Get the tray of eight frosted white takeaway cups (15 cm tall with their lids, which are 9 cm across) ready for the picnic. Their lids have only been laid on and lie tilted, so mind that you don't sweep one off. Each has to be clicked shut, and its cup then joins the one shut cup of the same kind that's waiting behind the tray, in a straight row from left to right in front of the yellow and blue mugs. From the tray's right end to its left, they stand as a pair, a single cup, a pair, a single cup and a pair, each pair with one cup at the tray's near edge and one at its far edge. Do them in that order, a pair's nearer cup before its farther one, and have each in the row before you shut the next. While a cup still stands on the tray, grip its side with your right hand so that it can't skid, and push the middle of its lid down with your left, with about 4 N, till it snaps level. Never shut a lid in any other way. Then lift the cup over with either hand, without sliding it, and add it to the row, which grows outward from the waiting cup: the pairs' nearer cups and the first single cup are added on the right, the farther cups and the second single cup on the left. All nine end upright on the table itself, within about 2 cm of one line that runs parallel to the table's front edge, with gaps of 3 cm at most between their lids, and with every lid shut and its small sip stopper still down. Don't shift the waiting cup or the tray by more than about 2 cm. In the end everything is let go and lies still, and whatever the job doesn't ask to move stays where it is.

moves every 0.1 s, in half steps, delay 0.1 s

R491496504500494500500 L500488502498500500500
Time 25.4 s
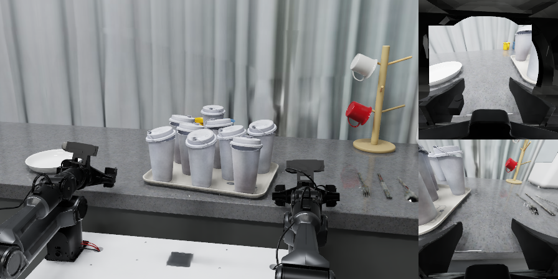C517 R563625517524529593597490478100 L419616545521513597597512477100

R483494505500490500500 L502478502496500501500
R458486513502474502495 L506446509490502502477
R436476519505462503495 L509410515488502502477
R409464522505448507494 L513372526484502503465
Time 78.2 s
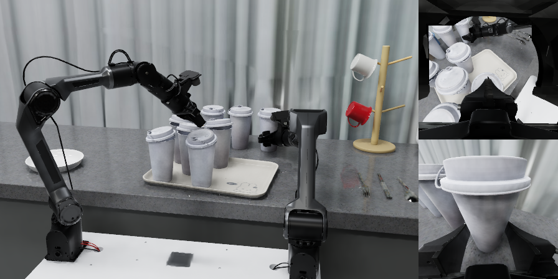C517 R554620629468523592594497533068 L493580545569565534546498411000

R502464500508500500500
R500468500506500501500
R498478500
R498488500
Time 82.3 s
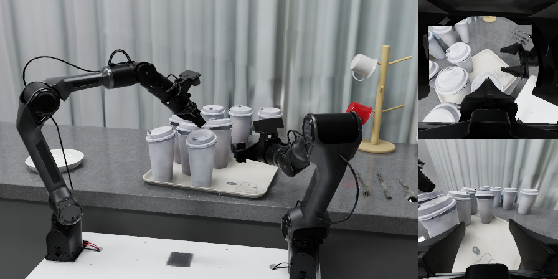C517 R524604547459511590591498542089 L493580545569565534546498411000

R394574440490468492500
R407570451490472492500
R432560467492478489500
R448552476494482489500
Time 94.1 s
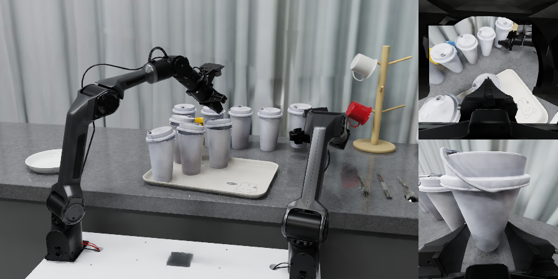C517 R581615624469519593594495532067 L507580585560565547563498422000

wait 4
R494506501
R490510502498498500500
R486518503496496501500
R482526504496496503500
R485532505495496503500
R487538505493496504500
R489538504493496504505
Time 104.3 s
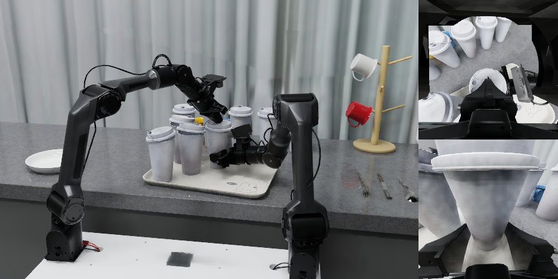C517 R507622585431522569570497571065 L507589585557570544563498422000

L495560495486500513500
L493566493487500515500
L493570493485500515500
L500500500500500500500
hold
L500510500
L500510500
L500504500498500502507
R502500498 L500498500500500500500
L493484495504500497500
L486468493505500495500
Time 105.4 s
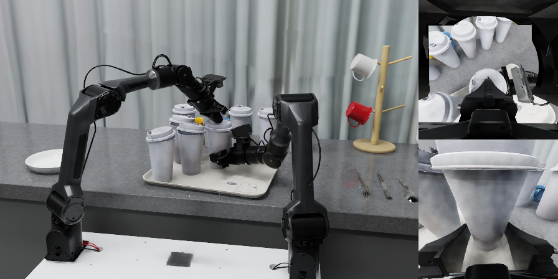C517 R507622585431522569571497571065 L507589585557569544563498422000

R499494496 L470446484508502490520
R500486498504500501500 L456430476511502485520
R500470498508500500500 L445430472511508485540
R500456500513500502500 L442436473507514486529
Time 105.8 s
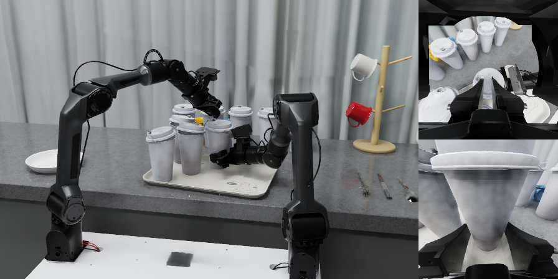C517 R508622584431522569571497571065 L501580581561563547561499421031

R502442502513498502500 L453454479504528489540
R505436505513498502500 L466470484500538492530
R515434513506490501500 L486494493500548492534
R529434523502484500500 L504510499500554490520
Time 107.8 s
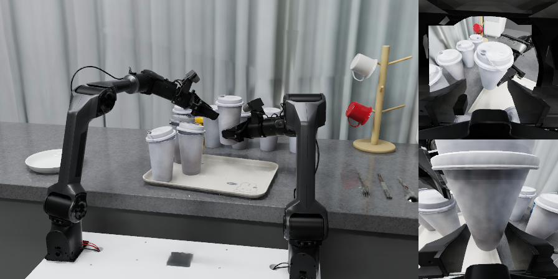C517 R516603590419522555556497583065 L501584590590543510513497401092

hold
hold
hold
hold
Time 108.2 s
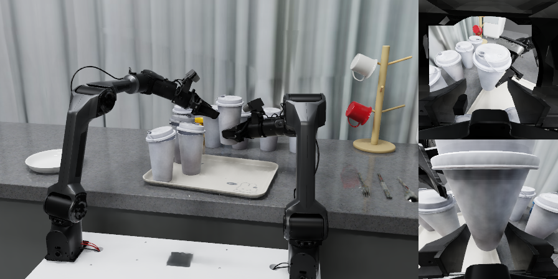C517 R516604590420522555556497583065 L501583590590542510512496401092

hold
hold
hold
hold
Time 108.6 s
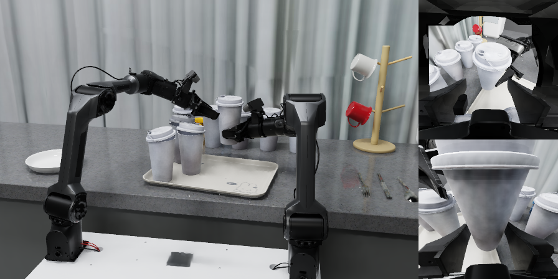C517 R516604590420522555556497583065 L501584590590542509512496401092

hold
L508500498500502500500
L518502498500504500500
L538504498502508500500
L555506499504512499500
L565504497505514497500
L565502497507514496500
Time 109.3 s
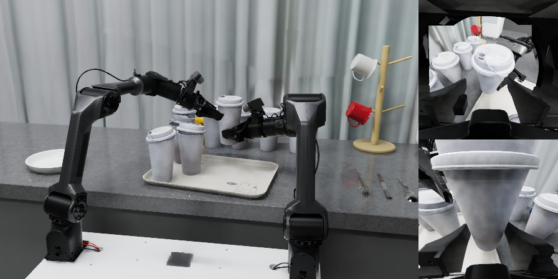C517 R516604590420522555556497583065 L507585591591541507508497400092

L548498496507510496500
L538494494505508497500
L523490493504504499500
L513488493
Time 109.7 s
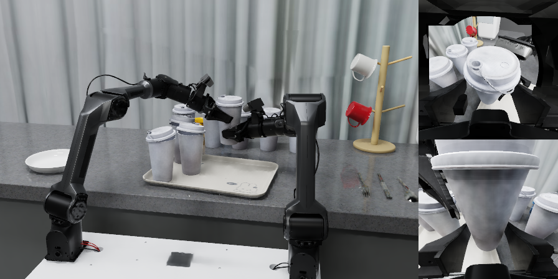C517 R516604590420522555556497583065 L513587592591540503504499400092

L507492493502502500487
L505496493500502500487
L505498493500502500484
L505500495500500500490
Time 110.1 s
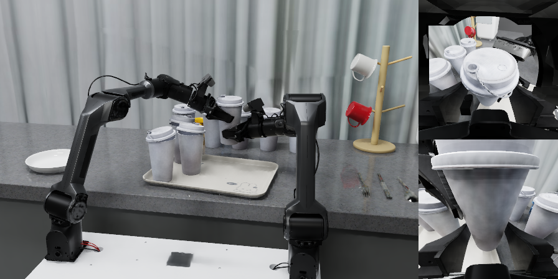C517 R516604591420523556557497582065 L514587591592540502502499400076

L504500497500500500495
L504500497
L504498497
L504498497
L504498497500500500506
L504500497
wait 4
R500500498 L500502498
R502500498500500500515
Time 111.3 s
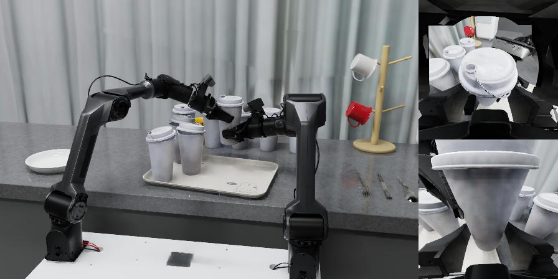C517 R516604590420523556557497582065 L514587591592540502502499400074

R502500498500500500515
R511494492502502500519
R520488488502506500511 L498492502
R532486475502510500505 L497490505502498500500
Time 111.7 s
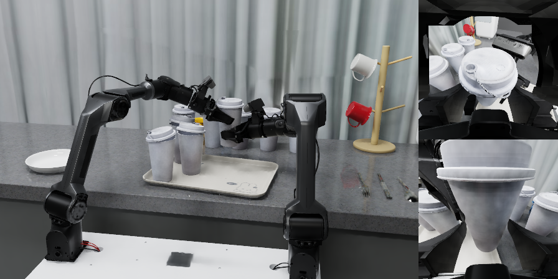C517 R518603589420523556557497582089 L514588590591541501502497400074

R538486466504512501500 L493488507502496500500
R527502450505516503500 L484478524502486500500
R512514436505516505500 L473466538502478500500
R477538427503518505500 L453446562502464500500
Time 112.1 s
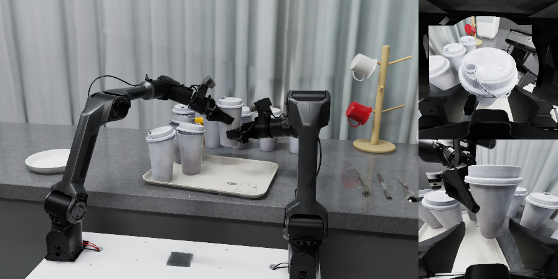C517 R521602581424520562562496578089 L514588592591541505507497400074

R452558424501520504500 L435430582502454498500
R420572428496520501500 L415420595504450497500
R404578429493518497500 L402416599505452497500
R407570443493514495500 L386426592506460499500
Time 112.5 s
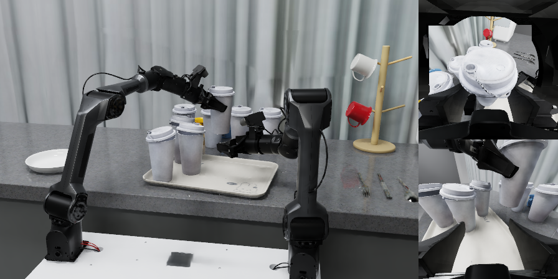C517 R512609569430518569570498572089 L506579602588541522526497403074

R417560451495512493500 L376434586506466501500
R436542468497506495500 L365458572504468501500
R452530475497502495500 L362478562502468502500
R468518484 L358506557502462502500
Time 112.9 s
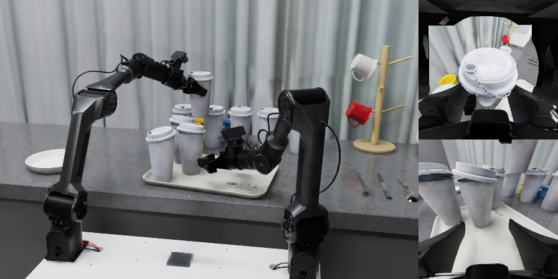C517 R500617561437523574576499565089 L487571615583540539543498410074

R477514488501494496500 L358520553504456501500
R482510491504492497500 L369536559506456501500
R484508491504490497500 L377546569508456500500
R482508491504490497500 L396562582508468500500
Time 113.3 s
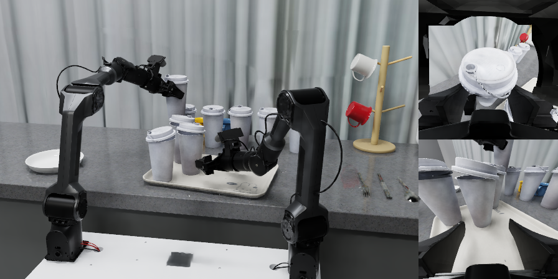C517 R499618561439524575578499563089 L467576622573541554560498420074

R482508489502488498500 L412574589506480501500
R482506491502490498500 L429582596507494503500
R486502493502492498500 L443596601503502504500
R491500498 L453584589503504504500
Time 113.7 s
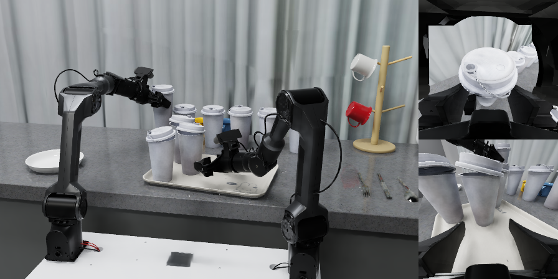C517 R498620560437525573575498566089 L455588635568539562567500426074

R496498501 L465568570502508502500
R498496502 L476540544504508501500
R500496502 L483518528504508501500
R500496502 L490500510504506501500
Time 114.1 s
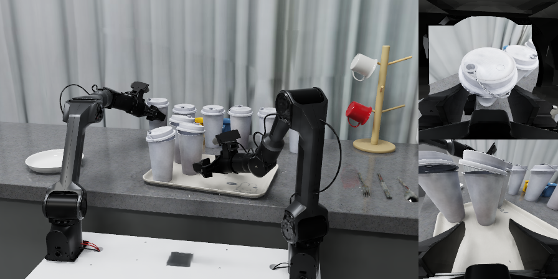C517 R497620559436525572574497567089 L449603648569540561566500425074

R500496502 L494490501
R501496504 L495486497
R500496502 L495486497
L495484497
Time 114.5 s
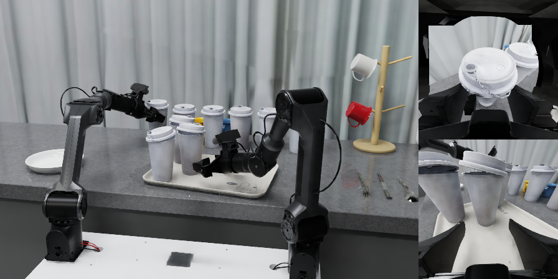C517 R497620560436525572574497567089 L449603649569540560566501425074

L495486497
L495488497
L495494497
L498496498
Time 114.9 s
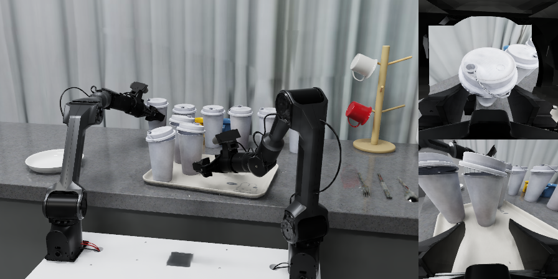C517 R497620560436525573574497567089 L449602648570539560565501424074

hold
L502496498
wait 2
L504502497
R502500498 L507506496498502500500
R500500498 L512512498
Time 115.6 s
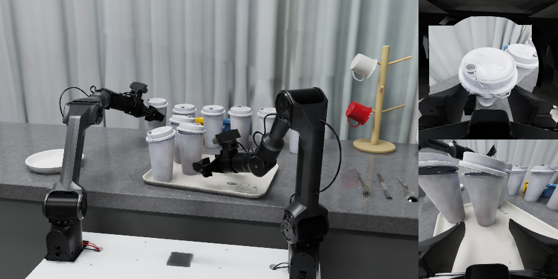C517 R497620560436525572574497567089 L448602648570539560564502424074

R502502500 L518518496496504499500
R502502500 L516524499494502499500
L514530499492502500500
L513530502494502499500
L511528502494502499500
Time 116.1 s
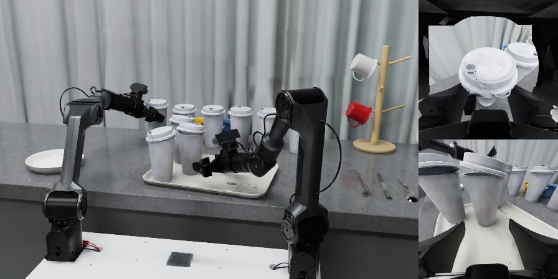C517 R497619560436524572574497567089 L448604648570540559564501423074

R495502505500498500500 L510522500
R486502511 L510516500
R471502526502496502500 L510512498496502501514
R459504539502494502500 L509510496496502501514
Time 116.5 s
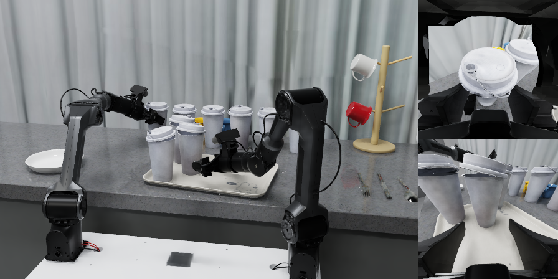C517 R496619560435524572574497567089 L448605648570541559564500423076

R454504544504492501500 L502506489496500501518
R454500544504492501500 L493502483496498501510
R457498539504494501500 L479494467494496499505
R460496533504494501500 L467482458496494499500
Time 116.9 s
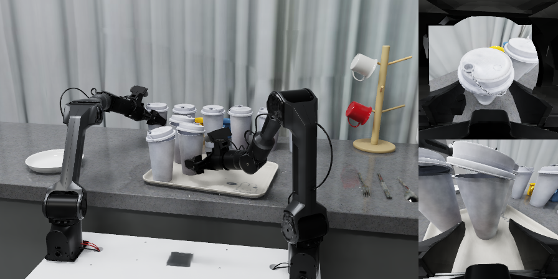C517 R490620567433522571572497569089 L448606647570542558564499423096

R471498520504494501500 L454476442497494496493
R484500511 L449474431501494496493
R491500504 L456480413503496493469
R492498502 L466484401505500493472
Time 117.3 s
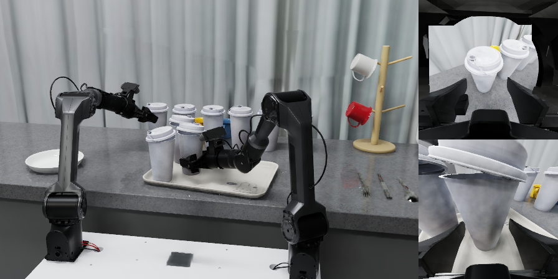C517 R486620571432522570571497570089 L441600637568541561567498426084

R494500499502498500476 L483486387501498494460
R495504497500498500476 L498484378499496496472
R495504497500498500484 L520480376492492502460
R497506496500498500494 L533478379487488507472
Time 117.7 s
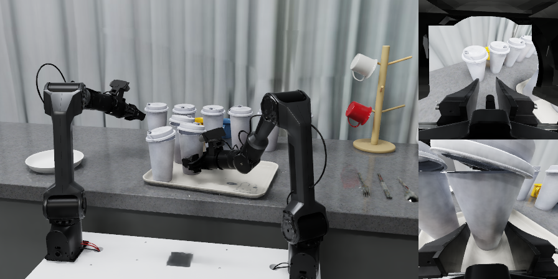C517 R486621571432522570571497570067 L438593618567538564570499428031

R497506496500498498495 L553476389483486507476
R497506496 L573482396479490508488
R497506496500498500506 L590486409479496508500
R497506496 L598488421482500510500
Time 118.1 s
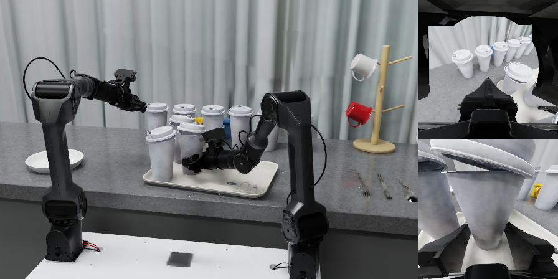C517 R486621571432522570571497570066 L447582597562542566573500431000

R497506496 L605496432482502512500
R498506498 L609496442484504513500
R500504498 L608504450485504515500
R500504498 L609512456485502517500
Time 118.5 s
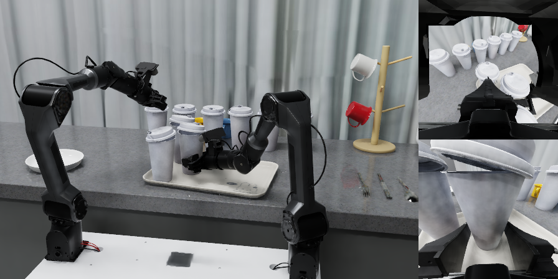C517 R486621571431522570571497571066 L466576580564551558568498427000

R500504498 L597524464485502519500
R500504500 L587534476487500519500
R500504500 L565540497491500518500
R500504500 L549538513497498515500
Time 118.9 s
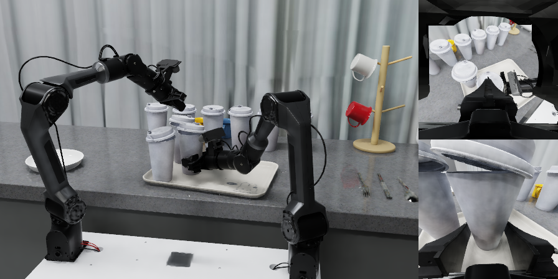C517 R486621571431521569570497571066 L480575568563560550565495424000

L532532526502498512500
L523528534506496509500
L518526537507496507500
L518524537507498507500
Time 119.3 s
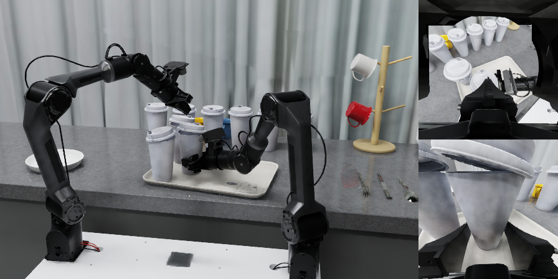C517 R486621571431521569570497571066 L483576566561564547565494424000

L516524538507498507500
L516524538507498507500
L515520532507498507500
L511508522507498503500
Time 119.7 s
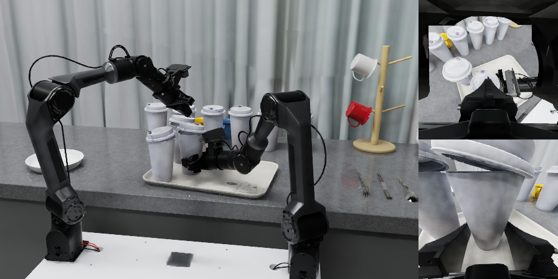C517 R486621571431521569570497571066 L484579568559565548566496425000

L507498513
L503494505
L500494502
hold
